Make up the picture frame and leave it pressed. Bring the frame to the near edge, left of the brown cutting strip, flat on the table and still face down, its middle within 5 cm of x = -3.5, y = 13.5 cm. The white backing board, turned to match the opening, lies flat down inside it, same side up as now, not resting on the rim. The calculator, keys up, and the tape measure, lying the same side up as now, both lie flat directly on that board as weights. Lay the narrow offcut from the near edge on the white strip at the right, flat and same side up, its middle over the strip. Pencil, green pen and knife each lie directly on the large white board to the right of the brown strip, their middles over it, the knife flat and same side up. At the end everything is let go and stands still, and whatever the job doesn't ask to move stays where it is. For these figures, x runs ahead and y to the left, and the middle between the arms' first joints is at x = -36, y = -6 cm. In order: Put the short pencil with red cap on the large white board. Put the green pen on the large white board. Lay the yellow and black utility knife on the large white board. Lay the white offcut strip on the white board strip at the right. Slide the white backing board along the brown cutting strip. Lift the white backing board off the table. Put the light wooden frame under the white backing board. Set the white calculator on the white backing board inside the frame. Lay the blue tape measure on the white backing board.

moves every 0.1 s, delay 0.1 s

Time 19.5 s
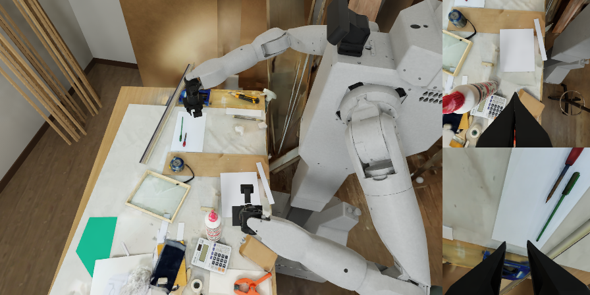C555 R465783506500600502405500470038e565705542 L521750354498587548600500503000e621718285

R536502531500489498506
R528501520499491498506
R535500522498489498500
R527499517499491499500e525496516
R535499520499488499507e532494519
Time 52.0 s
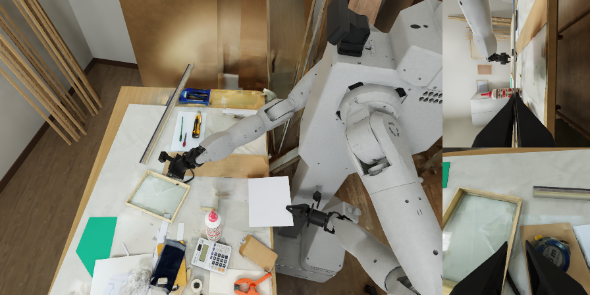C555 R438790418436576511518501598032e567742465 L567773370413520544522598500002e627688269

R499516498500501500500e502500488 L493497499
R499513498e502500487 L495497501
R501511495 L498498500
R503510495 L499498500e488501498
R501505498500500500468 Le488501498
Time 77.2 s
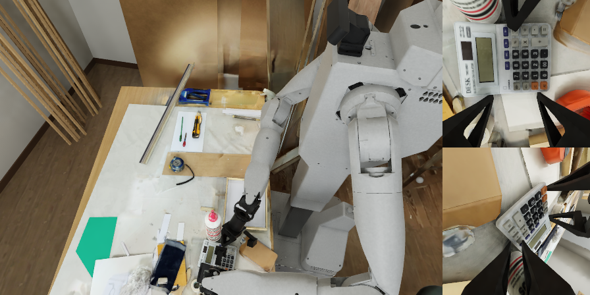C555 R502796338456576452450435443019e564740465 L496798311506595531597501477079e596714279

R500494492 L506503510
R501494492 L506503510
R500494492 L506503510
R500494493 L506503510
R500494493 L506502510
R500494493 L506502510
R500494493 L506503509
R500494493 L506503510
R500495493 L506503510
R500495493 L506502509
R500494493 L506502509
R499493492 L507502510
R498493492 L509502510
R498490492 L509500510
R498486493 L508498511502501498500
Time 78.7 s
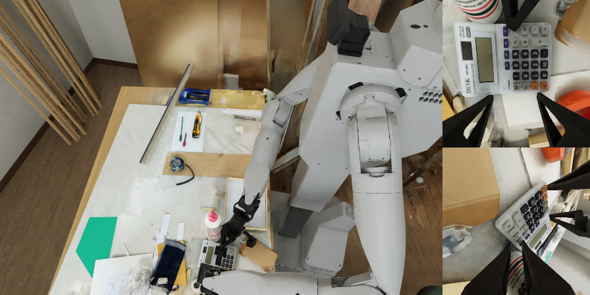C555 R502796338456576452450435443019e565741465 L496798311505595531597502478079e596714279

R499478493 L507490511502501498500
R497470494 L507483511503501498500
R496459492496500502500 L505475508503501499500
R495453491496500503500 L504471508503501499500
R496465491496499503500 L505482508
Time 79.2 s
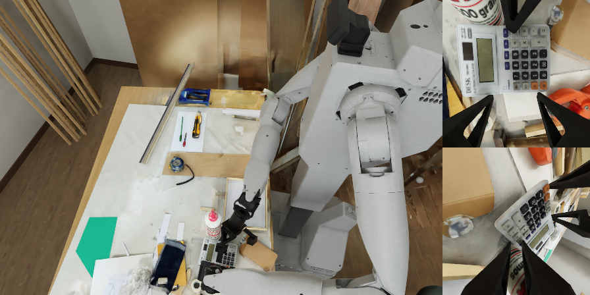C555 R502789339458578454448437442019e563740466 L497790311506595531598501478079e598712277

R496479491497499503500 L505495508
R497488492497499502500 L506502509
R497489492497499502500 L506502509
R497488492497499503500 L506501509
R497488492497499503500 L506501509
R497488492497499503500 L506501508
R496488492497499503500 L505501509
R496488492497499503500 L505501509
R496488492497499503500 L505500509
R496488492497499503500 L505500509
R496487492497499503500 L505501509
R496488492497499503500 L505501509
R496488492497499503500 L505500508
R499487489497499503500 L508500507
R501487486497499503500 L512500506
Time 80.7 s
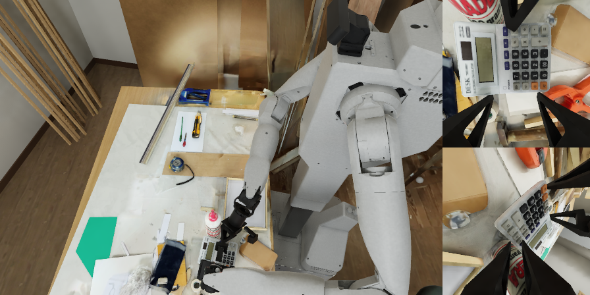C555 R502785339458578453448437442019e561739467 L497787311506595531598501478079e598709276

R504487483497499503500 L515500504503502499500
R506487483498500502500 L516501503503502499500
R508487482 L519502502504502498500
R509486480498499503500 L520502501504501498500
R511486481498499503500 L522502502504501498500
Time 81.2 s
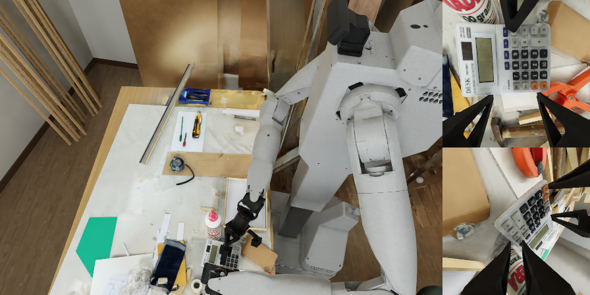C555 R506785335458578454448438442019e562739464 L501786308505595531597502478079e602708275

R513486483498499503500 L523502504504501498500
R514485486497500503500 L525501506504502498500
R515485487497499503500 L526501507504502499500
R516485488497499503500 L526501508503501499500
R516486489497499502500e512507496 L527501509503501498500
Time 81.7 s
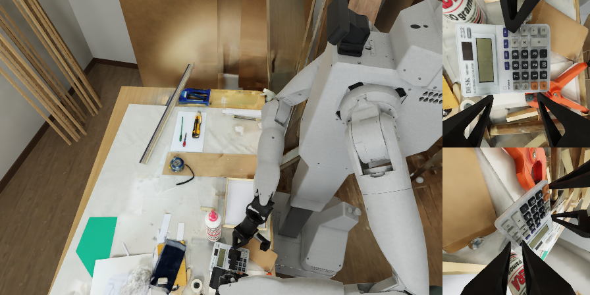C555 R514784332457578455449438441019e564740463 L509786305505594532597502478079e610706274

R516486493497499502500e514509499 L526501513503501498500e524510510
R515486496496499503500 L526501516503501498500e525514513
R513488504496499503500 L524502524504500499500
R510487508496499503500 L521501528504500499500
R505486512497499503500 L516500532504500499500e515514514
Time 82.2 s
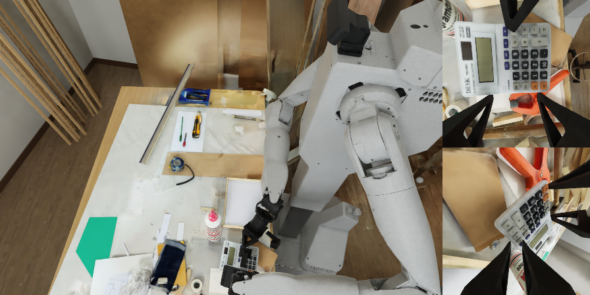C555 R523784335458579455449439440020e568743466 L518786308505595532598502479079e620709278

R503487514497498503500 L513500533504500499500e513518516
R500488516497498503500e511506520 L512501535504500499500
R498488516496498504500e512506521 L510499536504500499500
R500488515496499503500 L510499535503501499500
R502490516497498503500 L512500536503500498500e507513512
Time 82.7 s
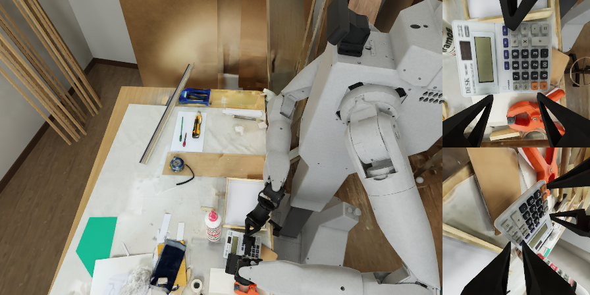C555 R526784346459579454450438439020e572745477 L522786318504595532598502481079e625714283

R501488519497497503500 L511499539504500499500e508515515
R500488522496497503500 L512499542504499499500
R501489524496497503500e512501530 L512499544504499499500
R501489524496497503500e513500530 L511499544504499500500
R500489524496497503500 L511500544504500499500
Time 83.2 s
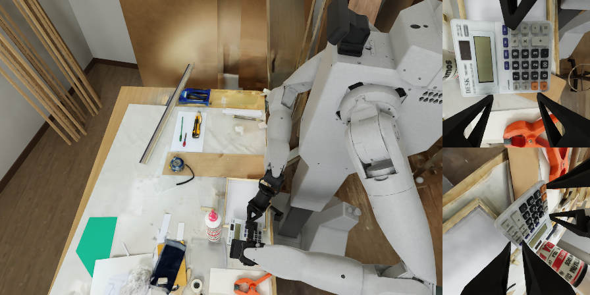C555 R529784360461579453452439437020e575744492 L526787332503595532599502485079e628719288

R500490525496497503500 L511500545504499499500
R496489526496497503500 L507499546504499499500
R494489527496498503500 L504498547504500499500
R493490526496498504500 L502499547505501499500
R492490526496498504500 L501498546504501500500
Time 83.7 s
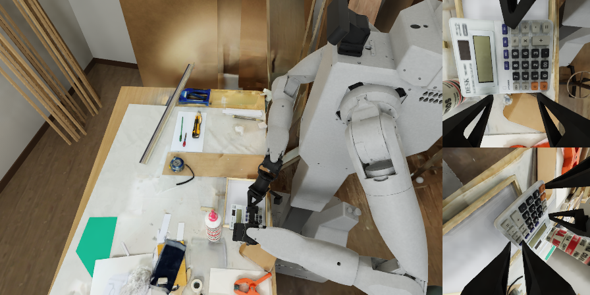C555 R530785377463579451454439436020e580742507 L528789349503595532599501488079e627725293

R493494520496498503500 L502502540504500499500
R493497514497499503500 L502505534504501499500
R495502502497499503500 L504511523504501499500
R497505495496499502500e508505498 L505515515504501498500
R499504490496498502500e508506494 L506513511504501498500
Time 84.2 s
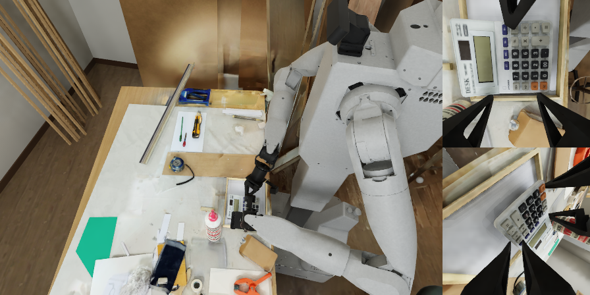C555 R527789388462579451455438435020e584739517 L526792360500595532599503490079e624730297

R500501490496499502500 L508510510503502498500
R499498489496499502500 L506506510503502499500
R498497489497499502500 L505505510503502499500
R499496491497499502500 L506504508503501498500
R500495493496499502500 L506502505503501498500
